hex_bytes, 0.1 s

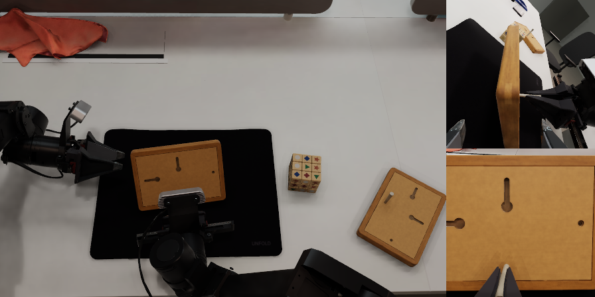R -55 809 347, -15 35 92, 99 0 16, 6. L -181 769 415, 98 19 -2, 12 -68 -73, 62. Camera 857, 2 87 50, 100 -3 0

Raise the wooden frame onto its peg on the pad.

8047FE800800800800FFF80080F86080180480A4C7
